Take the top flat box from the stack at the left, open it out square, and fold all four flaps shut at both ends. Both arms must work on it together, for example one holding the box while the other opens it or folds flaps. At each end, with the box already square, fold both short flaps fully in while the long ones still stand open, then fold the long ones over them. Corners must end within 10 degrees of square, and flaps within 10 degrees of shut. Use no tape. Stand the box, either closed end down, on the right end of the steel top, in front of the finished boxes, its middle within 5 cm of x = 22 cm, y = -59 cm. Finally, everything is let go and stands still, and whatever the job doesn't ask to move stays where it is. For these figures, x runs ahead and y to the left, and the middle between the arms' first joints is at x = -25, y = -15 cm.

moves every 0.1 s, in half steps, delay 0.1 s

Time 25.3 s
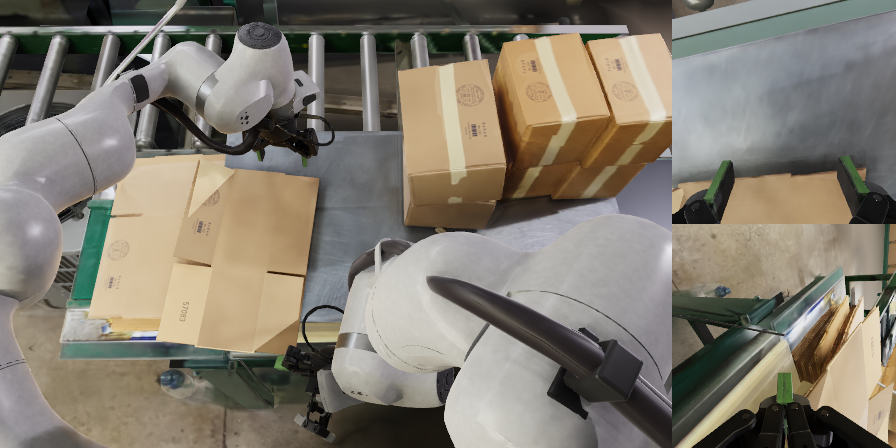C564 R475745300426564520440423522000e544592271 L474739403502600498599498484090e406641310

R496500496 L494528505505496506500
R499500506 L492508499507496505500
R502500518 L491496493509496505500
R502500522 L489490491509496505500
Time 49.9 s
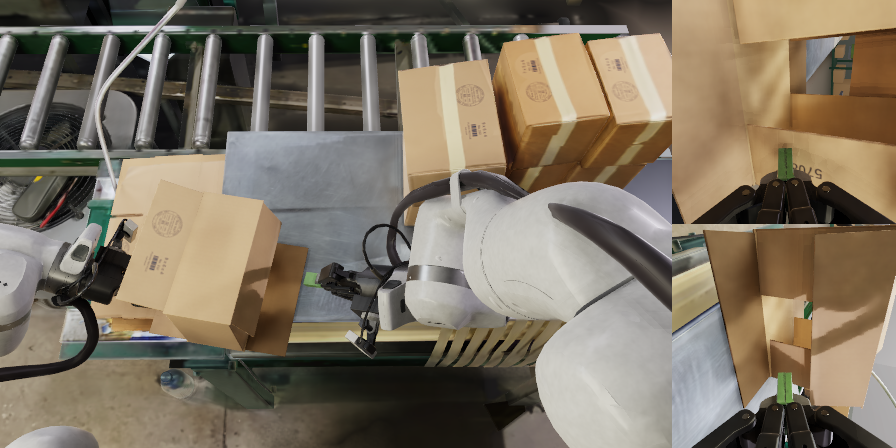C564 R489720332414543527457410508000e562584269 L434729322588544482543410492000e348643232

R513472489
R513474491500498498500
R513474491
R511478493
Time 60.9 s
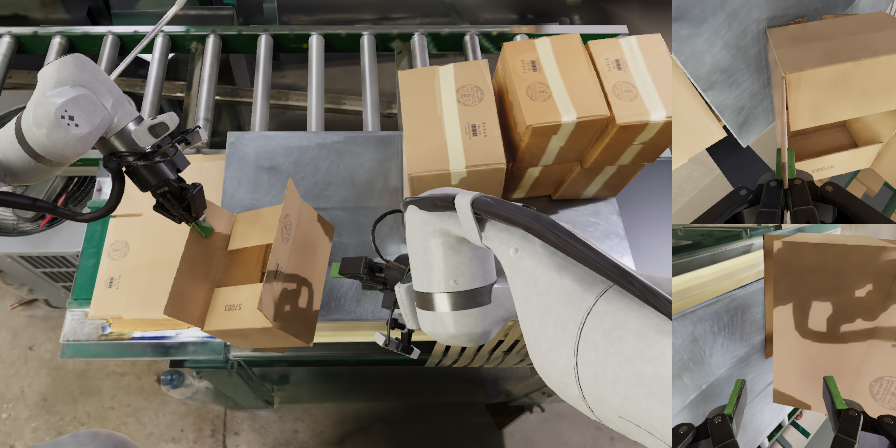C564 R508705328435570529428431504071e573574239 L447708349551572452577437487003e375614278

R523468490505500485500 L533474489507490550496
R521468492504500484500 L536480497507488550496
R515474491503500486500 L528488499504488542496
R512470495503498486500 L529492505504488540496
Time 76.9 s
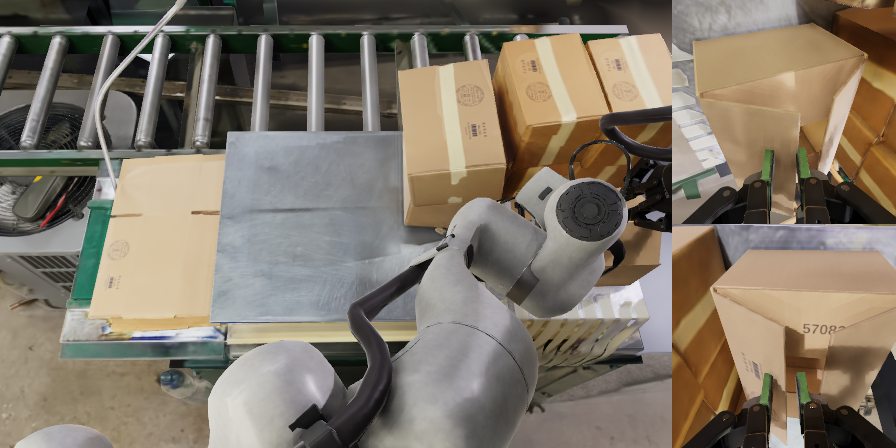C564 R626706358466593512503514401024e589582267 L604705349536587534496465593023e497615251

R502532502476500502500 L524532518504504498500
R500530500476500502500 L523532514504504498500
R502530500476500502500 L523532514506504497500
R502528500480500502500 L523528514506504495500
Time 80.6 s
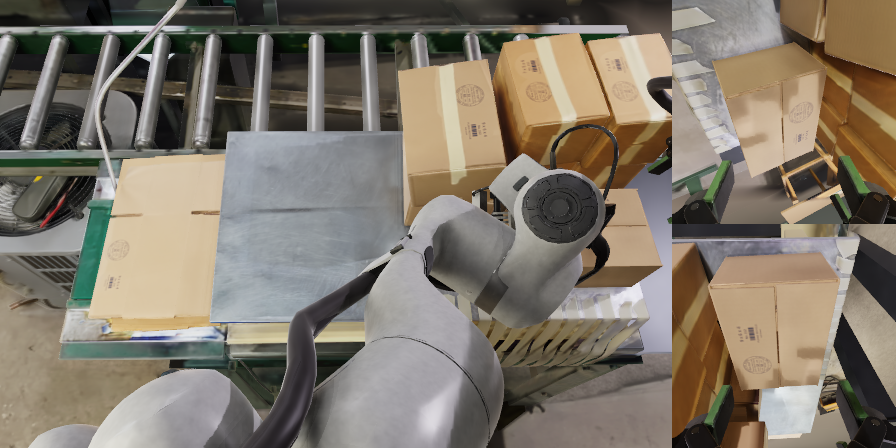C564 R634686352466594496503497400091e590581264 L587684342538585537498461592090e483595241

R508450475 L430476457
R508452477 L436478458
R508454479 L442480459494498501500
R506456481 L448480463494496499500
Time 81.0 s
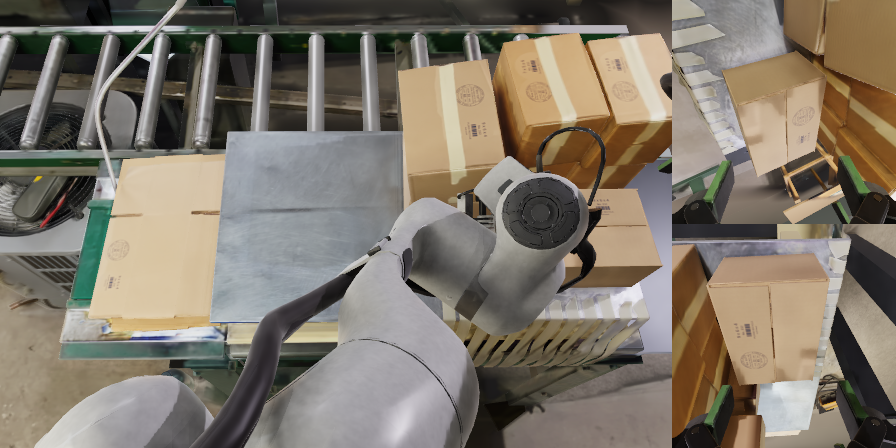C564 R635682351466594496503497400091e590580262 L582682339538585537499460592090e478591240

R504458482 L452482464494496499500
R504460482 L453484466494496499500
R504460482 L455486468494496499500
R504462482 L457486470494496499500
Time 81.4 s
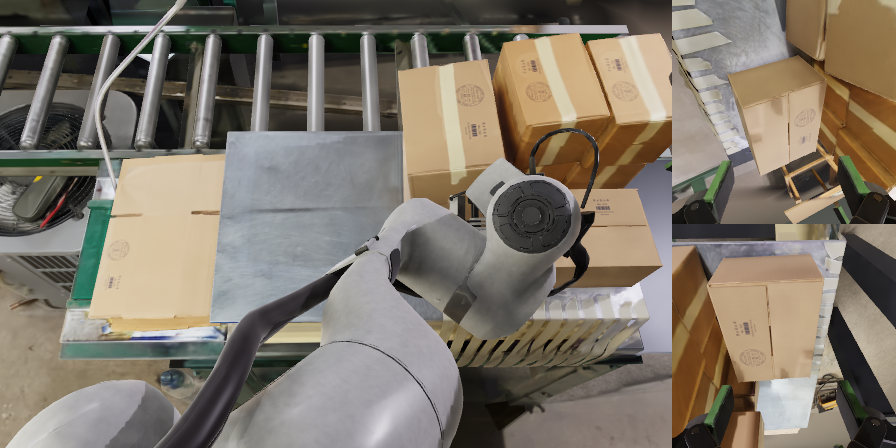C564 R636680350466594496503497400091e591580261 L579680337538585537499460592090e475588239

R502466484 L463488471494496499500
R501470486 L467490473494496499500
R499474486 L471492475494496499500
R499474488 L474494476494496499500
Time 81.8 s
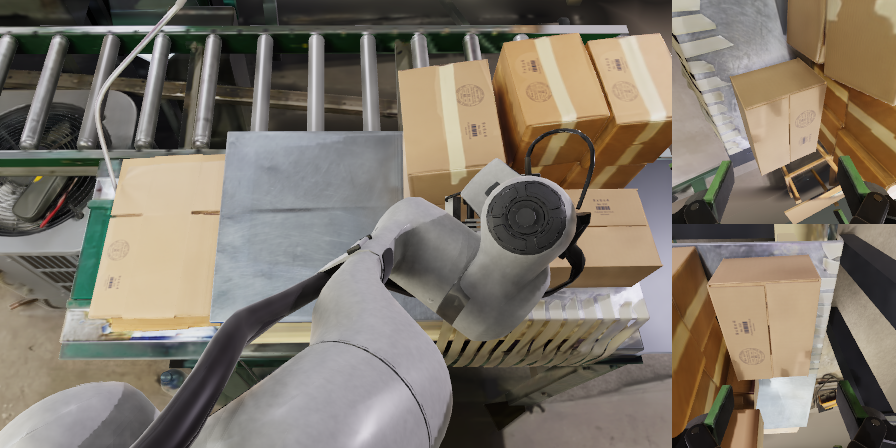C564 R637679349466594496503497400091e591579260 L578679337538585537499461592090e473587238

R497478488 L474494478494496499500
R495484492 L474494478494496499500
R493494495 L476494480494498497500
R494502497 L482494484
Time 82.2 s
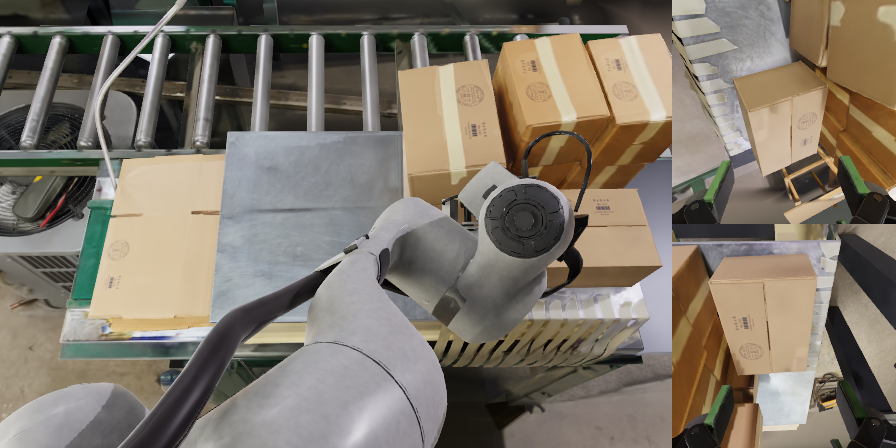C564 R637675348466594498503499400091e591579257 L576680335537586536498462592090e471586238

R494508499 L489494491
R498508500 L496496496
R502506502
R504504504 L504500504
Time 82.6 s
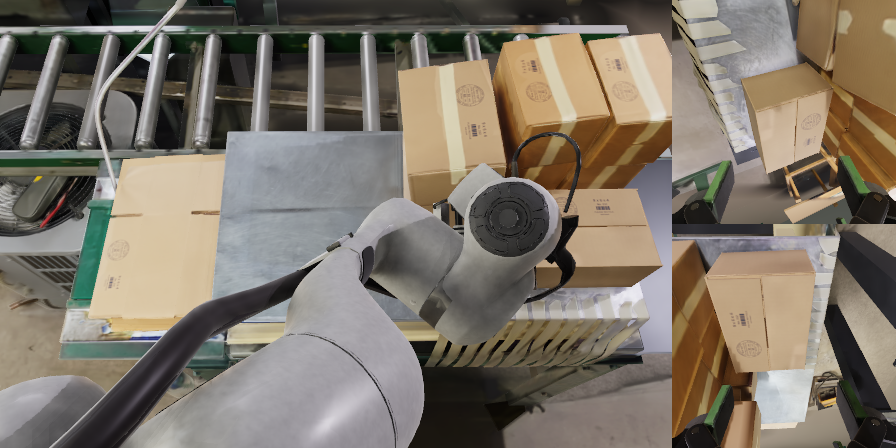C564 R636675347465594497503498400091e591578256 L574679333538586534497464593090e468584239

R504502504 L506502503
R504502504 L506502503
R505502506 L505502506
R505502506 L505502506
R505502506 L505502506
R502502504 L505502506
L505502506
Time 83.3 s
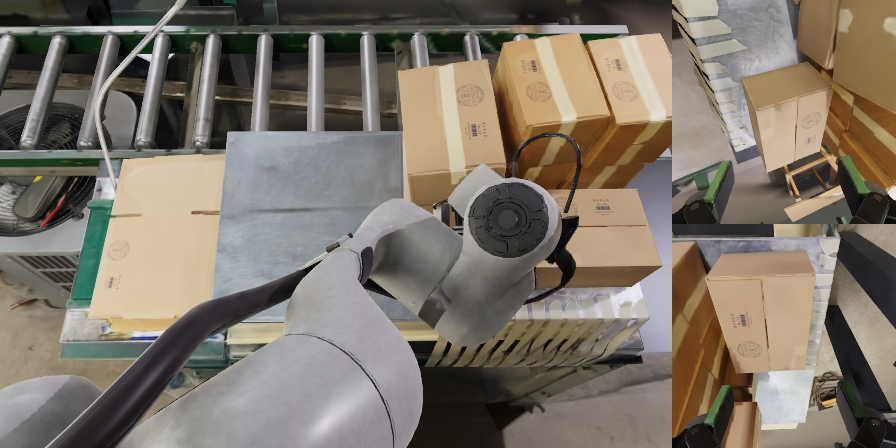C564 R636675347466594498503499400091e591578256 L574679333538586534497464593090e468584239

L505500506
L504500504
L504498504
L502498504
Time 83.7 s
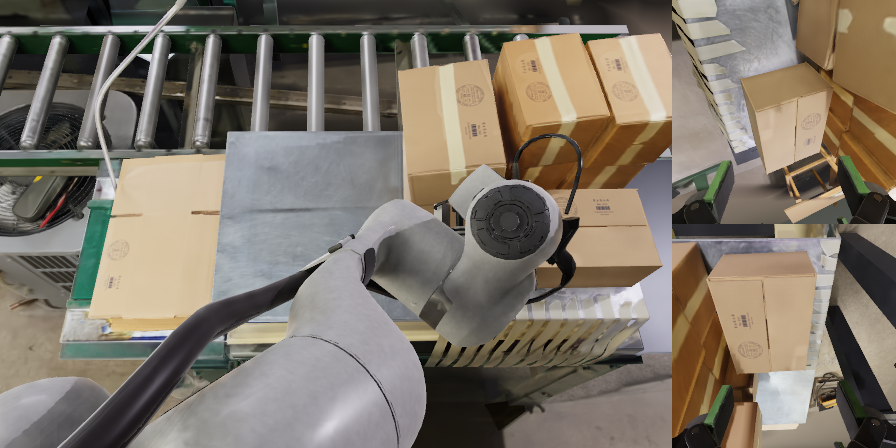C564 R637675348466594498503499400091e591578256 L574679334538586535498463593090e468584239

hold
hold
hold
hold
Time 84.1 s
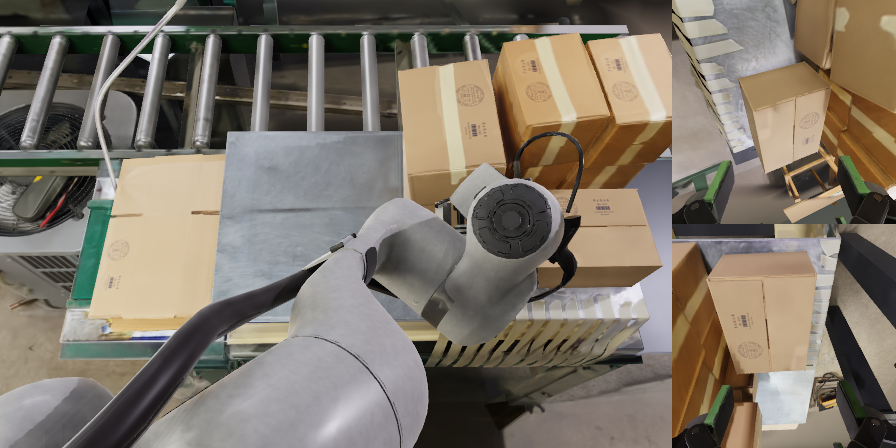C564 R637676348466594498503499400091e591578257 L574679334538585535497463593090e469585239

hold
hold
hold
hold
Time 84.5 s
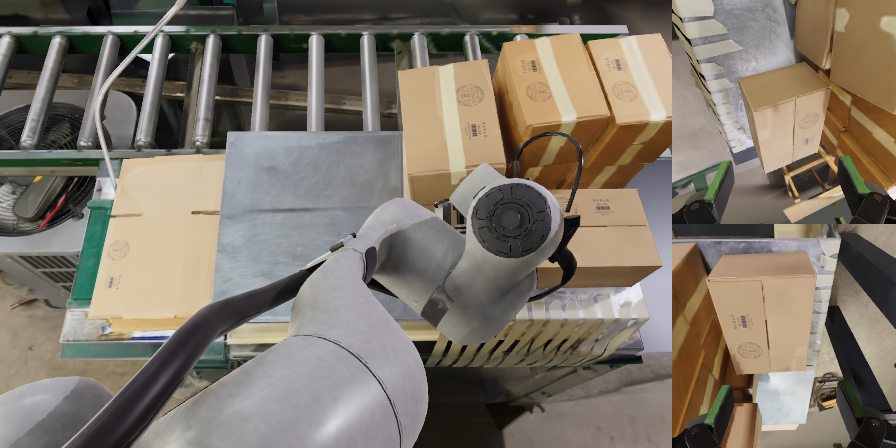C564 R637676348466594498503499400091e591578257 L574679334538585535497463593090e469585239

hold
hold
hold
hold
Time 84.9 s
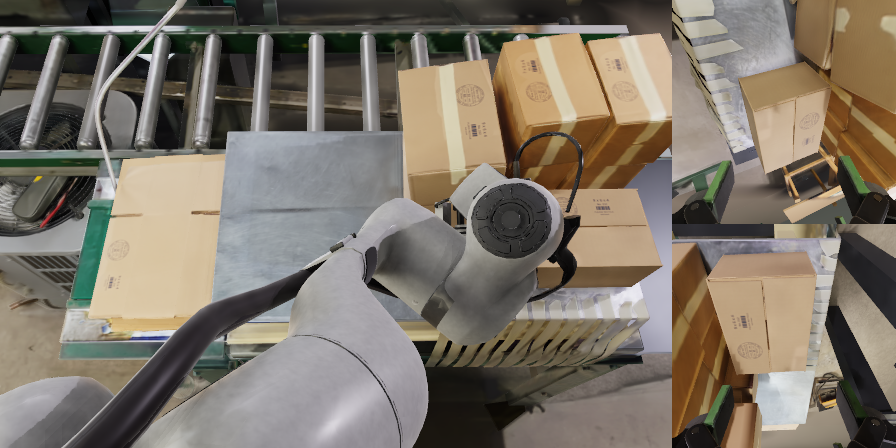C564 R637676348466594498503499400091e591578257 L574679334538585535497463593090e469585239

hold
hold
hold
hold
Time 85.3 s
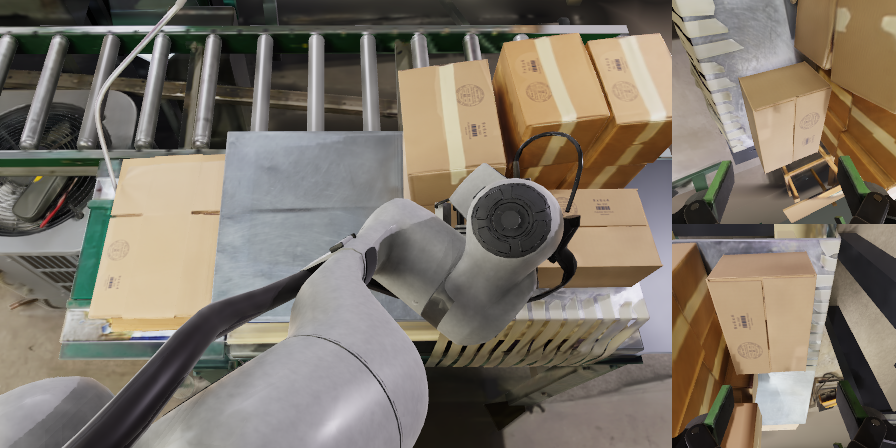C564 R637676348466594498503499400091e591578257 L574679334538585535497463593090e469585239

done
